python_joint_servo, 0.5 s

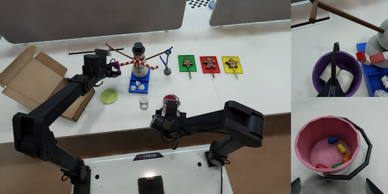R joints 60 89 32 -10 53 62, 251 -144 27, 78 -20 -59, -24 -97 2, 76. L joints -20 92 69 -9 -2 0, 459 141 178, 77 -26 -58, -32 -95 0, 4. Camera -101 5 824, 49 -3 -87, -11 -99 -2
right.servo_j([1.052, 1.554, 0.552, -0.175, 0.925, 1.080])
right.gripper.move(0.076)
left.servo_j([-0.356, 1.604, 1.199, -0.164, -0.032, 0.004])
left.gripper.move(0.004)

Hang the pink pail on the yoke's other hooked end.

right.servo_j([0.968, 1.604, 0.537, 0.014, 0.890, 0.935])
left.gripper.move(0.000)
